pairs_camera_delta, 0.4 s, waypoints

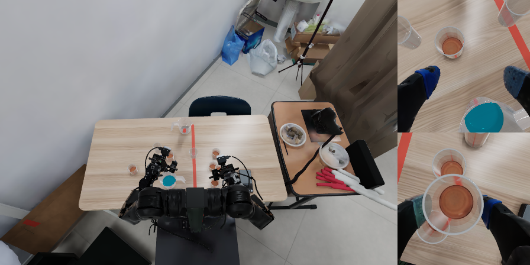R 117 206 1218, -19 -6 98, 94 -28 17, 49. L -167 154 1222, 24 -13 96, 92 35 -18, 70. Camera 1276, 2 -50 -87

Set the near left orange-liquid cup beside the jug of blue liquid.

R: position x=-81 y=-13 z=+8 rotation rx=+0.7 ry=-2.3 rz=-3.1 grip=-3 | L: position x=+0 y=+0 z=+0 rotation rx=+0.1 ry=+0.1 rz=+0.0 grip=+1
